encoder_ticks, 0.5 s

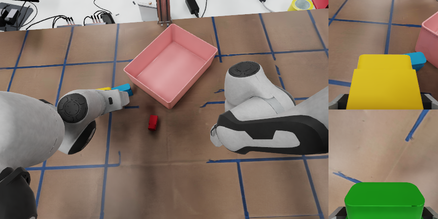R joints 7 13 13 -142 -9 136 46, 377 -232 121, -28 -17 -95, 47 -88 2, 62. L joints -54 30 37 -143 6 195 6, 525 236 124, 50 7 -86, 13 -99 0, 61. Camera 170 -18 804, 42 4 -91, -2 -100 -6
2130,2198,2199,427,1942,3599,2567,62,1435,2393,2466,417,2113,4262,2121,61

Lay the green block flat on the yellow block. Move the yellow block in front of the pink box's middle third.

2184,2243,2241,543,2054,3520,2736,21,1618,2409,2296,454,2328,4348,2221,20
